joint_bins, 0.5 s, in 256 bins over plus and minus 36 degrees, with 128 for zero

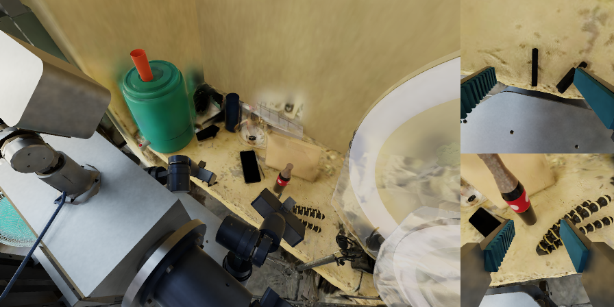R joints 93 -117 45 135 -46 -105 -159, 346 -285 752, 72 4 -69, -13 -97 -20, 47. L joints -94 -118 -34 88 -149 106 -61, 295 66 594, 31 7 -95, 21 -98 0, 74. Camera 38 -279 1427, 43 33 -84, 60 -80 0

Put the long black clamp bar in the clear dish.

128 128 128 128 128 128 128 125 128 130 128 127 128 124 127 60
